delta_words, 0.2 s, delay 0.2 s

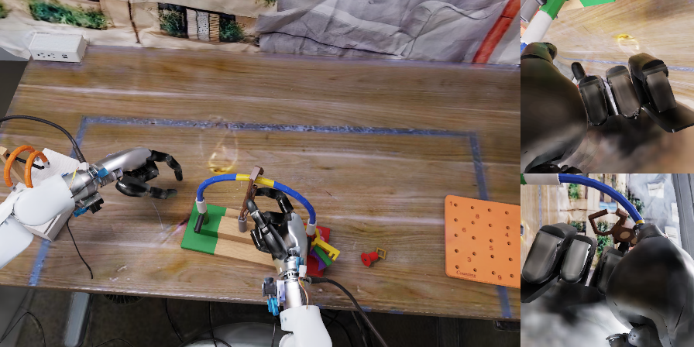R -13 855 459, -68 -51 53, -32 -44 -84, 14, tips 2 -150 240, 0 -176 242, 9 -146 145, 33 -145 138, 48 -147 128. L -180 951 543, 77 61 -20, 21 6 98, 26, tips -36 151 231, -36 186 231, -13 155 133, 7 158 128, 24 168 121. Camera 1105, 0 86 52, 100 0 0

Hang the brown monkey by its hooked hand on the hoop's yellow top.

R right 1 down 10 away 5 tipaway 6 cw 4 tipright 4 close 14t500501500i500499500 L right 0 tipaway 0 open 2t500501500i500499500m500500500l500500500
